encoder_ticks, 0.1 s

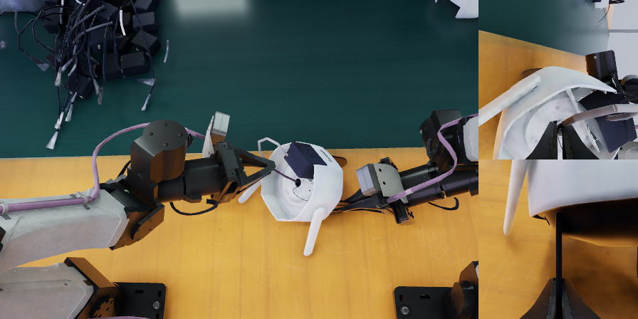R joints 2 103 30 -33 -63 -108, 163 -124 41, -16 89 -44, 98 18 1, 3. L joints -36 81 16 38 33 -73, 210 12 106, 28 -88 -39, 10 -38 92, 3. Camera -12 -15 690, 37 11 -92, 2 -99 -11
2074,3219,2394,1671,1330,823,3,1635,2975,2229,2480,2419,1215,3

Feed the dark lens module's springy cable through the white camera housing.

2074,3219,2393,1671,1330,823,0,1600,2986,2228,2502,2389,1196,0
